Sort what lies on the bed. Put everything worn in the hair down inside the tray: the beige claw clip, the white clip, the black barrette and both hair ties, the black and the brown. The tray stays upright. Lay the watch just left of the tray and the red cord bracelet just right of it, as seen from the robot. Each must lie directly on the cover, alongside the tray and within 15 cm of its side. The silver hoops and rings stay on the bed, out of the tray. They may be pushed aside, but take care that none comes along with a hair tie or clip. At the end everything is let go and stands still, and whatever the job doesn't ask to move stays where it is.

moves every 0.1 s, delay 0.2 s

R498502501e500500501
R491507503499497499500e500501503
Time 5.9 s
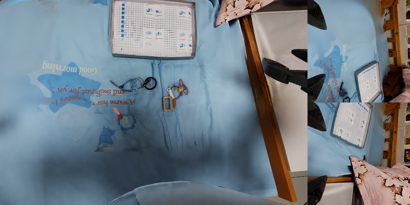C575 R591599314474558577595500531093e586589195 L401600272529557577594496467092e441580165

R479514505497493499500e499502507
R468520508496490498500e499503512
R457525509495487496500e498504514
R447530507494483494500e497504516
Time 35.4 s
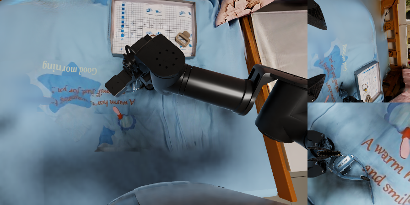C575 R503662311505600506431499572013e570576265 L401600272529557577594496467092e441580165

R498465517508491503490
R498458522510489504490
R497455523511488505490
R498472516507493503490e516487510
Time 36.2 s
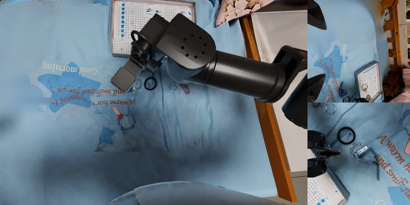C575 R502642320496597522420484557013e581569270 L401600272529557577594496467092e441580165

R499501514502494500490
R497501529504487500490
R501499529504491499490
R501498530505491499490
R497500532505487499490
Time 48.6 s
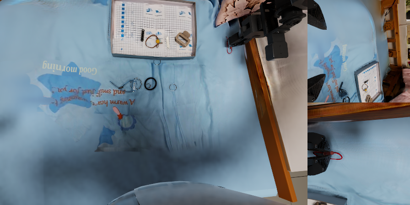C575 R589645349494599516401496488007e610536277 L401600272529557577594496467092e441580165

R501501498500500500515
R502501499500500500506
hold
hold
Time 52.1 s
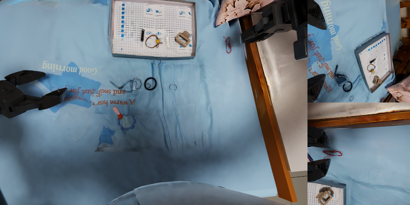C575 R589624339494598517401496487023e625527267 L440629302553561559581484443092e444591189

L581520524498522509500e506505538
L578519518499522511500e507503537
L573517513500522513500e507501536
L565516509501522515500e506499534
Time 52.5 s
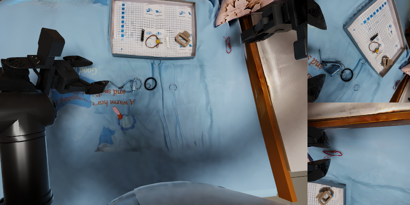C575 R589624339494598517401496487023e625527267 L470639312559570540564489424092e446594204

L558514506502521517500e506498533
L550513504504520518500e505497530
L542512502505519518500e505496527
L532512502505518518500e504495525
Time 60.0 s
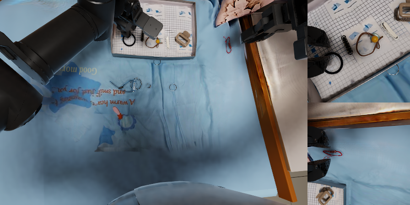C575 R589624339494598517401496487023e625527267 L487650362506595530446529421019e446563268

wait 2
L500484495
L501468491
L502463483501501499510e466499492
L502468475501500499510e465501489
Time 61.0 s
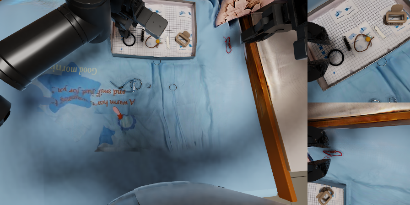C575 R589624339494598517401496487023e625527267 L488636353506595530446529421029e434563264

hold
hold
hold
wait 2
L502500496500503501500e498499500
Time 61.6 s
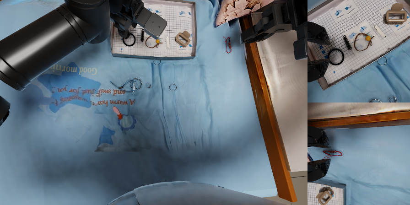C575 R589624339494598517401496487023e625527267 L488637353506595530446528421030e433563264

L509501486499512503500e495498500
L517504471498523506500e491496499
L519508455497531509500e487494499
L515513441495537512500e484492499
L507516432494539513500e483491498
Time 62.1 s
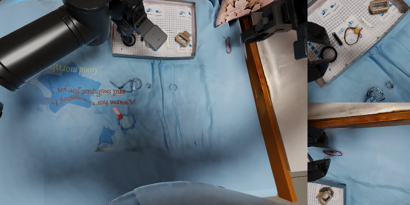C575 R589624339494598517401496487023e625527267 L492638345507596526428523435030e431562263

L498517429493538512500e483492497
L490516433493534511500e484493497
L487512447494526509500e488494498
L490506467496516506500e493496499
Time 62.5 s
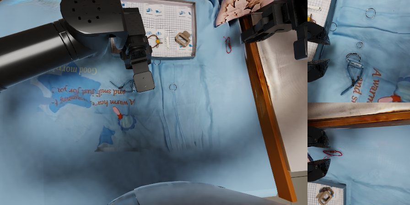C575 R589624339494598517401496487023e625527267 L494645317502599515402505481030e424559262

L495502487499506503500e497498500
L499500498
hold
hold
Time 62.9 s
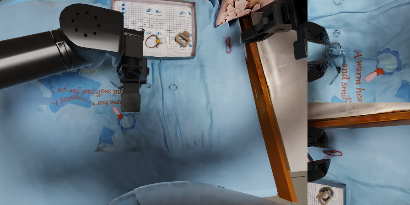C575 R589624339494598517401496487023e625527267 L491647306497599510400497500030e422558262

hold
L500505501500501500500
L501511500500502500500
L501515499500503500500
L502516497
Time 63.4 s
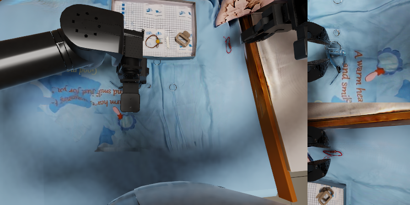C575 R589624339494598517401496487023e625527267 L491648306497599510400497501030e422558262

L501516498499502501500
L502516498499503501500
L503513498
L501512498
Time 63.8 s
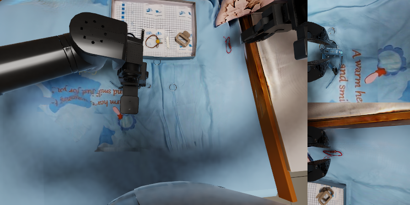C575 R589624339494598517401496487023e625527267 L491654306497599510400497504030e424559262

L502512499
L501508499500500500470
L502504498500501500470
L502501499500501499479
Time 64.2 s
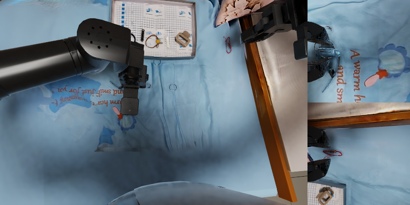C575 R589624339494598517401496487023e625527267 L491659306497599510400496505026e426560262

L502500499500500499493
L501500499500500500493
L501501499500500500493
L500494500500499500493
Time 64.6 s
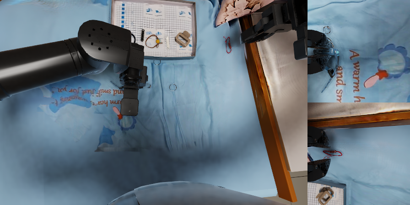C575 R589624339494598517401496487023e625527267 L491659306497599511400497506008e426560262

L500488500501498501493
L492471513504494502493
L484459524507491502493
L480452533508490502493
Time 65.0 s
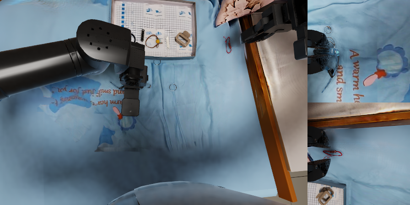C575 R589624339494598517401496487023e625527267 L491656306495599511400495503008e424560262

L480453531507491502493
L488470520505494501493
L496488509502498500493
hold
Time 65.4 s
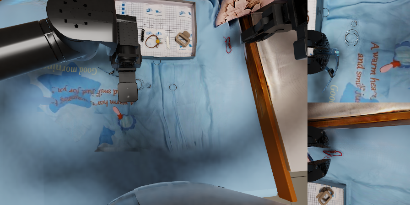C575 R589624339494598517401496487023e625527267 L483640316490598519401492490008e419555262

hold
hold
hold
L497501511502497500493e502500501
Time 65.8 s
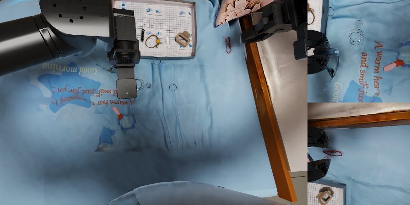C575 R589624339494598517401496487023e625527267 L483638317490598520401492489008e419554262

L485504536506488500493e505500503
L467505566512479501493e509499506
L450502585516474502493e512497509
L440498585517474502493e513497509
L441494570516478503492e511497507
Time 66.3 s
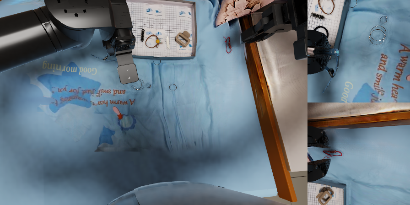C575 R589624339494598517401496487023e625527267 L474640336485595529405494469009e421554264

L458494544511485502492e507498505
L483497517504494501492e504499502
L497499504
hold
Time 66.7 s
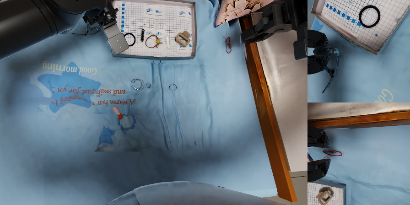C575 R589624339494598517401496487023e625527267 L455638359473588540417500445009e425553267

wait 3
L500501500
L500503500
L500504500
L500505499
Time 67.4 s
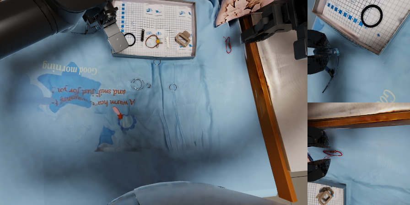C575 R589624339494598517401496487023e625527267 L455638360473587540417499445009e425553267

L500506499
L500506499
L500506499
L500506499
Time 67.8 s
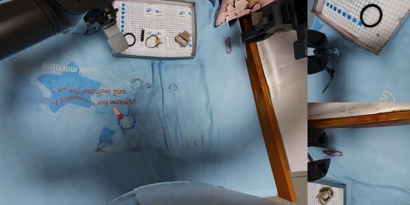C575 R589624339494598517401496487023e625527267 L455639360473587540417500444009e426553267

L500506499
L500505499
L500505499
L500505499
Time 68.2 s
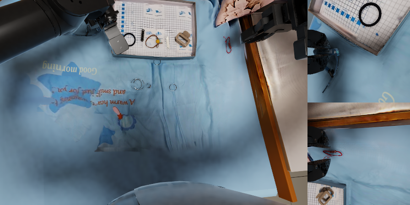C575 R589624339494598517401496487023e625527267 L455641360473587540417499444009e426554267

L500504499
L500505499
L500505499
L500500500
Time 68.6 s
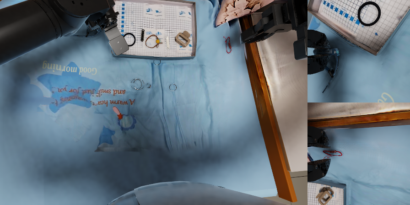C575 R589624339494598517401496487023e625527267 L455642360473587540417499444009e427554267

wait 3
L500500499500500500518
L500500499500500500518
L500500499500500500515
L499501500500500500506
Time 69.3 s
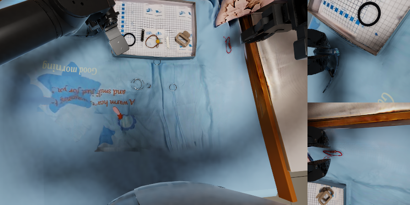C575 R589624339494598517401496487023e625527267 L455642360473587540417499445015e427554267

L499501500
hold
hold
hold
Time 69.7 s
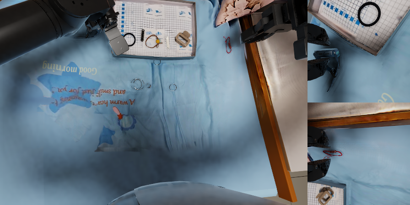C575 R589624339494598517401496487023e625527267 L455642360473587540417500445026e427554267

L500476496
L500452492
L502441483
L502447470
L502472478
L503490494
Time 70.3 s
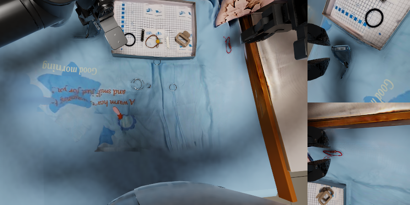C575 R589624339494598517401496487023e625527267 L454628356472587539417498444026e419550265

hold
hold
hold
hold
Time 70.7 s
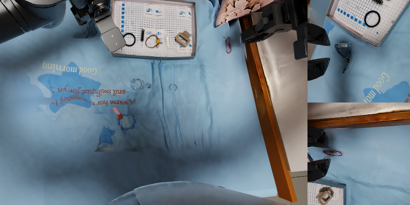C575 R589624339494598517401496487023e625527267 L455621350473587540417499445026e414548262

hold
hold
hold
hold
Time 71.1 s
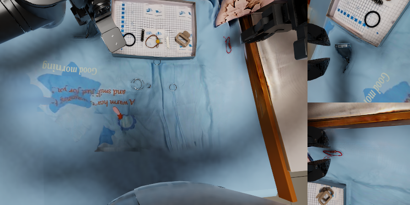C575 R589624339494598517401496487023e625527267 L455621350473587540417499445026e414548262

hold
hold
hold
hold
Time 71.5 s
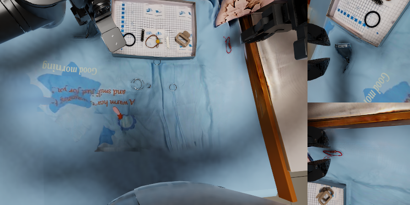C575 R589624339494598517401496487023e625527267 L455621350473587540417499445026e414548262

hold
hold
hold
hold
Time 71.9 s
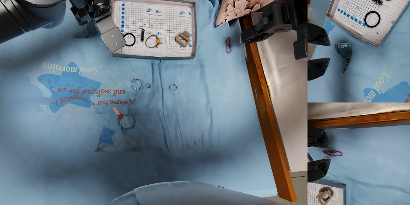C575 R589624339494598517401496487023e625527267 L455621350473587540417499445026e414548262

done
